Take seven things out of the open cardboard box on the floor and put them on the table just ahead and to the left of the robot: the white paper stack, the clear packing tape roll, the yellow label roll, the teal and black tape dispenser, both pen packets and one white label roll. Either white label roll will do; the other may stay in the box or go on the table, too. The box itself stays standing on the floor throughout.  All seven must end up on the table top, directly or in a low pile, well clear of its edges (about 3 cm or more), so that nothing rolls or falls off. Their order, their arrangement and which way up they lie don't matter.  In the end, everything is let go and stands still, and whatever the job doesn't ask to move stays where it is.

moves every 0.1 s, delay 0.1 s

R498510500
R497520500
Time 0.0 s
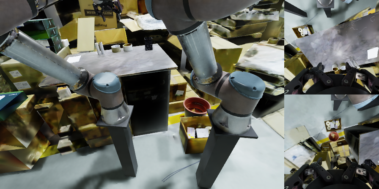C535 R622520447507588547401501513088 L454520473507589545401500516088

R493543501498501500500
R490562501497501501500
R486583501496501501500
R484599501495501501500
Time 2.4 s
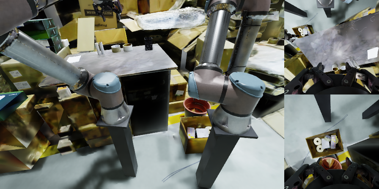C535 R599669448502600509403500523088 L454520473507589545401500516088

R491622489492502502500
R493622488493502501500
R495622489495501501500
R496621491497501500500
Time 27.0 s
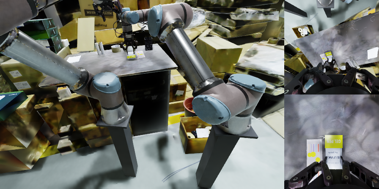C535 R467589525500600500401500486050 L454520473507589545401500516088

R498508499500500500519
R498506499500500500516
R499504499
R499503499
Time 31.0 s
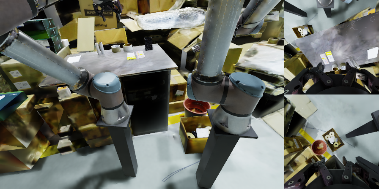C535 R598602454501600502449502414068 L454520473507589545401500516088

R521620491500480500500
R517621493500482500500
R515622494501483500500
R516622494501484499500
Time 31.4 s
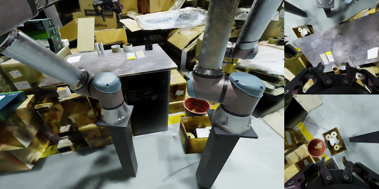C535 R604631452500600502464502407068 L454520473507589545401500516088

R517622494501484499500
R520622494501485499500
R522622493500485500500
R526621494500486500500
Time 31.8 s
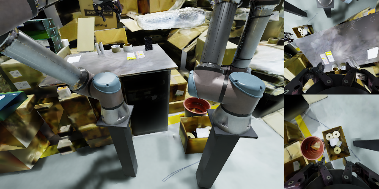C535 R608661451500600503477503403068 L454520473507589545401500516088

R530621493500487500500
R533620493500488500500
R535620492501488500500
R531621494501491500500
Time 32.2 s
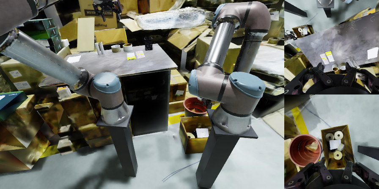C535 R615690450500600503488503401068 L454520473507589545401500516088

R526622495501493500500
R518618497500496499500
R512613499
R507593500
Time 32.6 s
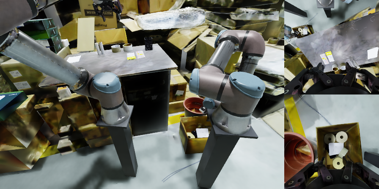C535 R622719449500600503494503400068 L454520473507589545401500516088

R504575500
R502550500
R502530500
R501516501
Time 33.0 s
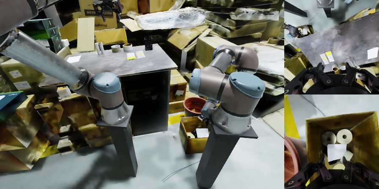C535 R623738449500600503495503400068 L454520473507589545401500516088

R502508501
R502503501
R501502501
hold
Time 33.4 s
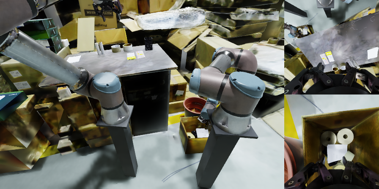C535 R623741449500600503495503400068 L454520473507589545401500516088

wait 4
R500509500501499500500
R500520501501498500500
R500540503502497500500
R500557504502496500500
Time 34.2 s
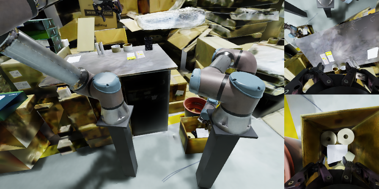C535 R623743449500600503495503400068 L454520473507589545401500516088

R500560504502497500500
R500557503
R500547502
R500538502
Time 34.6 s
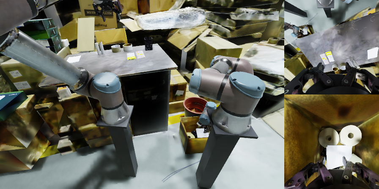C535 R623757450501600505498505400068 L454520473507589545401500516088

R500526501
R500517501
R500508501500500501493
R500502501500500501493
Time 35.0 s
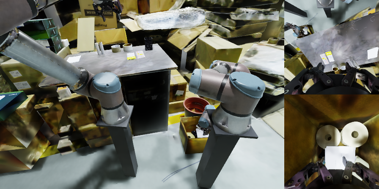C535 R623764450500600505498505400068 L454520473507589545401500516088

R500497501500500501485
R500494501500500500485
R501491502500500500479
R501489503500500500481
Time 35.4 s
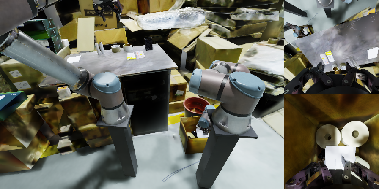C535 R623764450500600505498505400058 L454520473507589545401500516088

R501488502500500500475
R500488502500500500477
R500489500500500500472
R500489501500500500474
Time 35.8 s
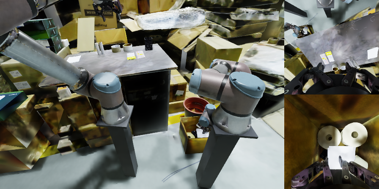C535 R623761451500600505498505400038 L454520473507589545401500516088

R499489499500500500466
R499488499500500500470
R499484498500500500475
R499479498500500500478
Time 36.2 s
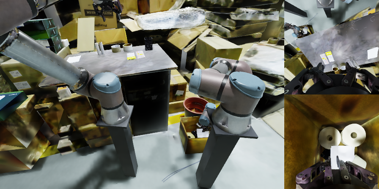C535 R623759451500600505498505400022 L454520473507589545401500516088

R500471498500500500479
R501463498500500500480
R501453497500500500482
R501445496500500500483
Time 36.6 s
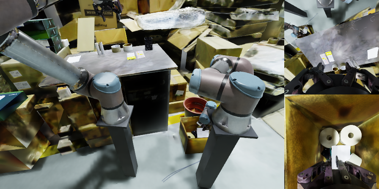C535 R623753450500600505498505400016 L454520473507589545401500516088

R501430496500500500484
R501418496501500500486
R501403497501500500487
R500391498501500500488
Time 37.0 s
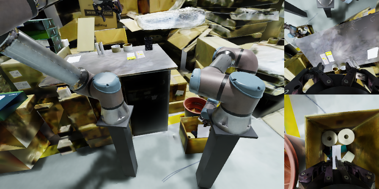C535 R623737449500600504498504400011 L454520473507589545401500516088

R499382499501500500490
R499378499500500500490
R498375498500500500490
R498374498
